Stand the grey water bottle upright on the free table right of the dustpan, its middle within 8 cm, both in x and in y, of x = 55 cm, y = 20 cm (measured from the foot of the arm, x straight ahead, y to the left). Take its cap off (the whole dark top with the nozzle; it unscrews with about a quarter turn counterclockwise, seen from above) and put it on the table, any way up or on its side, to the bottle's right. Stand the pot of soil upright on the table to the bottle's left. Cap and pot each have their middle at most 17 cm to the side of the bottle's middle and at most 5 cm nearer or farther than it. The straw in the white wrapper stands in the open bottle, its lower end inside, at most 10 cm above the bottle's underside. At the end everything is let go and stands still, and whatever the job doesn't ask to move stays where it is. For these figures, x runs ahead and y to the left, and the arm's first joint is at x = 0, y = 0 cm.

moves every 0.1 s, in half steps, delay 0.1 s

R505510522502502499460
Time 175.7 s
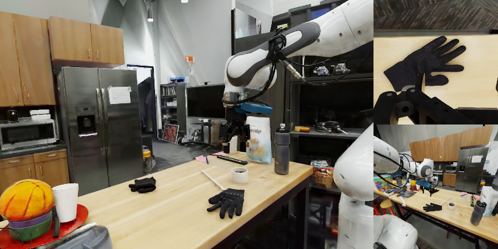C508 R542556438494599485424486436088e628471361

R509520542504504498460
R517538582506508498460
R524552616508510494469
R531566643510510494479
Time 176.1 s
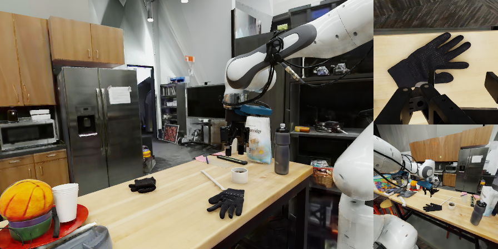C508 R544560445493599487422487439056e625470364

R531572658510510492488
R530572667510510492500
R528572672510512492500
R526570673510512492500
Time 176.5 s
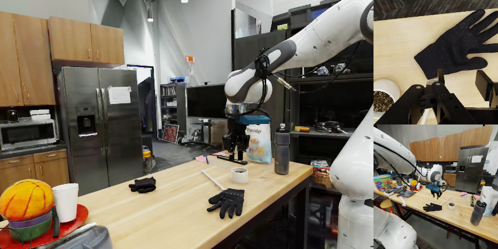C508 R549569463495600492418491444044e617468374

R526570673510510492500
R524564661510508492500
R521560649510508492500
R515546619508506492500
